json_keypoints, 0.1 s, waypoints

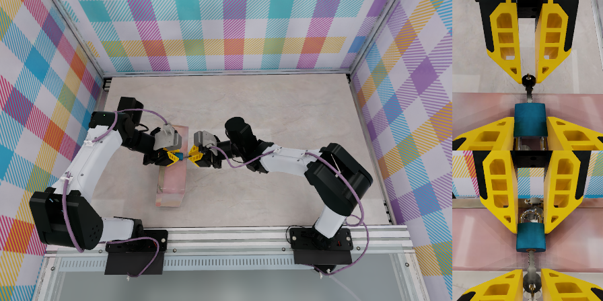R 233 111 182, -4 96 -27, 100 5 2, 13. L 231 163 198, 1 -68 -73, -100 -3 2, 24. Camera -121 -3 913, 45 1 -89, -1 -100 -1
{"right": {"points": [238.1, -4.3, 214.1, 216.5, 110.3, 181.3, 249.4, 111.9, 181.9]}, "left": {"points": [230.4, 244.9, 286.2, 209.3, 162.9, 198.3, 253.1, 164.1, 197.7]}}

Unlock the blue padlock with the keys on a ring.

{"right": {"points": [237.0, 2.0, 216.6, 221.5, 116.8, 183.7, 241.5, 117.8, 184.0]}, "left": {"points": [231.1, 245.2, 285.9, 221.4, 163.8, 197.7, 241.4, 164.1, 197.5]}}
